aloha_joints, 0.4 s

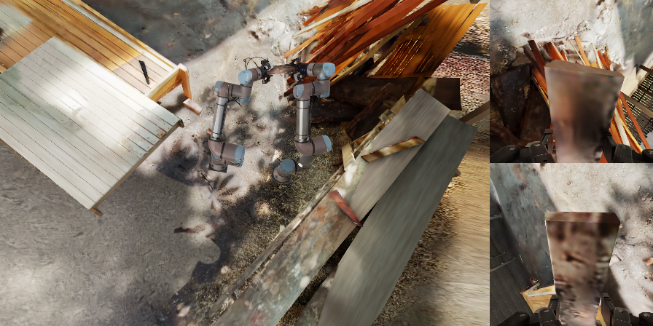R joints -67 -88 -40 -97 119 -84, 421 -102 478, 38 70 -60, -70 -21 -68, 49. L joints -93 -73 -64 -77 62 72, 406 5 455, 71 -50 -50, 67 26 70, 57. Camera -804 84 1822, 37 -1 -93, 16 -98 8
[-1.618, -1.282, -1.118, -1.340, 1.090, 1.252, 0.65, -1.164, -1.528, -0.697, -1.687, 2.081, -1.462, 0.56]

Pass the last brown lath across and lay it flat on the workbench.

[-1.615, -1.285, -1.108, -1.359, 1.081, 1.259, 1.00, -1.165, -1.529, -0.696, -1.689, 2.082, -1.462, 0.10]
